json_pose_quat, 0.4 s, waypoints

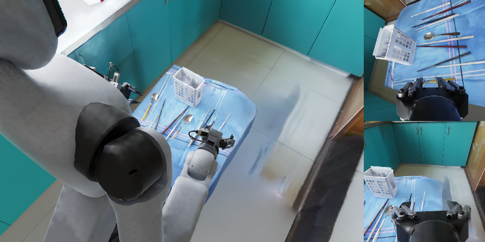R 429 -204 220, 82 14 -55, 15 -99 -2, 90. L 407 206 149, 55 -28 -79, -84 -19 -51, 32. Camera -116 -389 1136, 45 31 -84, 57 -82 0
{"right": {"position": [0.429, -0.204, 0.220], "rotation": [0.043, -0.879, -0.064, -0.471], "gripper": 0.090}, "left": {"position": [0.407, 0.206, 0.149], "rotation": [0.084, -0.706, 0.629, -0.314], "gripper": 0.032}}

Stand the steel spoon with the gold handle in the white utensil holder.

{"left": {"position": [0.402, 0.201, 0.126], "rotation": [0.116, -0.573, 0.779, -0.227], "gripper": 0.031}}
